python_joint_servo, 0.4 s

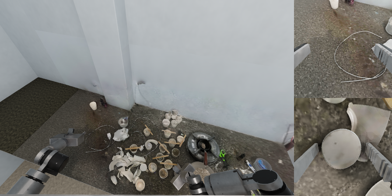R joints 126 -87 -30 56 19 -44 -115, 317 -199 24, 30 4 -95, 64 -75 17, 57. L joints -79 -90 105 -98 23 43 -25, 501 445 216, 74 4 -67, 3 -100 -2, 77. Torso joints 198. Base. Camera 81 -1 956, 71 0 -71, 0 -100 0
right.servo_j([2.202, -1.526, -0.517, 0.981, 0.340, -0.773, -2.003])
right.gripper.move(0.057)
left.servo_j([-1.374, -1.578, 1.836, -1.719, 0.399, 0.745, -0.438])
left.gripper.move(0.077)
torso.move(0.198)
base.move(0.000, 0.000, 0.000)

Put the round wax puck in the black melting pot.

right.servo_j([2.202, -1.530, -0.520, 0.978, 0.347, -0.775, -2.003])
right.gripper.move(0.017)
